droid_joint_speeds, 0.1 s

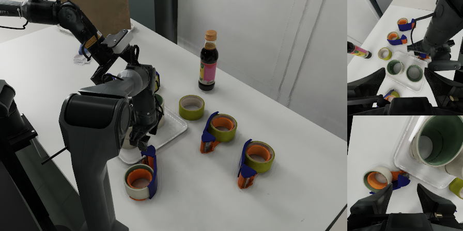R joints 39 101 -70 0 63 -81, 260 -92 103, 2 -1 -100, 88 48 1, 60. L joints -35 84 -70 -18 45 39, 293 29 230, 36 -49 -80, -90 -41 -15, 99. Camera -74 -582 749, 48 54 -69, 75 -66 0

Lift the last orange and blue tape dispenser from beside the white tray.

[0.01, 0.26, 0.09, -0.01, -0.25, 0.01, 0.40, 0.00, 0.00, 0.00, 0.00, 0.00, 0.00, 0.00]
